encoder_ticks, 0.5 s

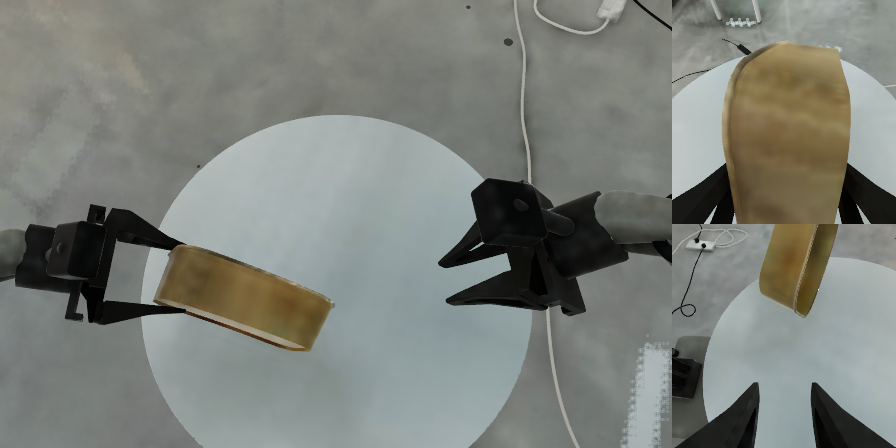R joints -51 72 -58 -111 40 4 -63, 430 -112 224, -13 78 -62, 99 9 -9, 33. L joints -38 68 -54 -95 39 -28 -65, 446 149 186, -6 -90 -43, -98 13 -12, 56. Torso joints 520. Base. Camera 298 -16 709, 36 2 -93, -1 -100 -3
1471,2862,1393,780,2501,2088,1328,33,1613,2827,1433,965,2494,1730,1310,56,520,0,0,2048

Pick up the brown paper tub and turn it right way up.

1474,2862,1395,780,2501,2085,1333,34,1600,2788,1458,942,2304,1637,1391,54,520,0,0,2048
